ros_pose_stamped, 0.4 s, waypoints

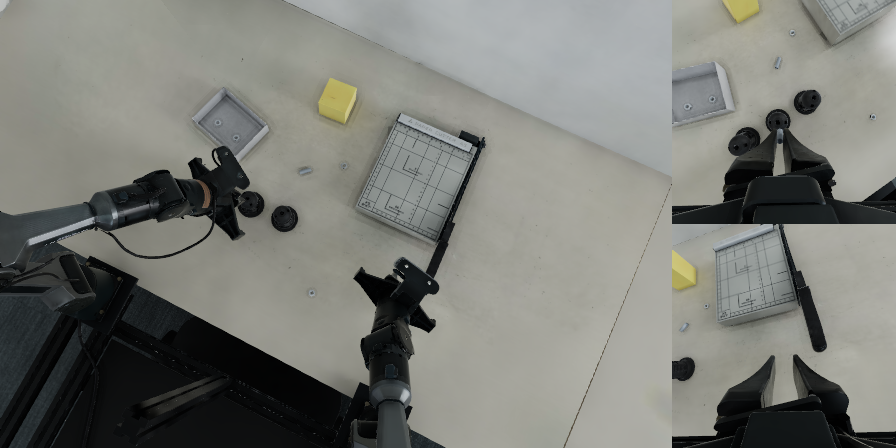R 260 -223 89, 54 5 -84, -17 -97 -17, 20. L 268 120 101, 32 -21 -92, -55 -84 0, 7. Camera 130 -156 1101, 17 8 -98, 43 -90 0
right_pose: {position: {x: 0.2596, y: -0.2232, z: 0.0888}, orientation: {x: -0.954, y: 0.104, z: -0.275, w: 0.057}}
right_gripper: {position: 0.0205}
left_pose: {position: {x: 0.2678, y: 0.1204, z: 0.1013}, orientation: {x: 0.940, y: -0.280, z: 0.188, w: 0.055}}
left_gripper: {position: 0.0065}

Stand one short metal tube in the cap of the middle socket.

right_pose: {position: {x: 0.2300, y: -0.2545, z: 0.0648}, orientation: {x: -0.924, y: 0.339, z: -0.174, w: 0.022}}
right_gripper: {position: 0.0220}
left_pose: {position: {x: 0.2679, y: 0.1205, z: 0.1014}, orientation: {x: 0.940, y: -0.280, z: 0.188, w: 0.055}}
left_gripper: {position: 0.0000}
